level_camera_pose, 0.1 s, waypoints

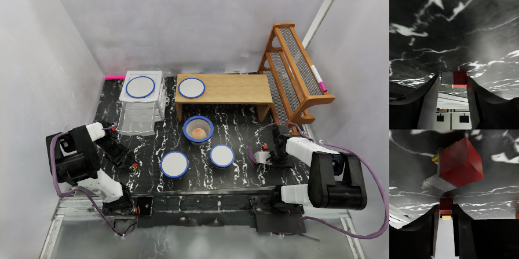R 402 829 296, 26 97 0, 1 0 100, 17. L -311 829 300, 20 97 -14, 56 0 83, 34. Camera 846, -2 86 51, 100 2 0
R600707324526597500501500600017 L422707325520597486556500583034

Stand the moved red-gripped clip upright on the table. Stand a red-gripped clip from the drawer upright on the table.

R599699323525597501502499600000 L422699325520597487556499583000
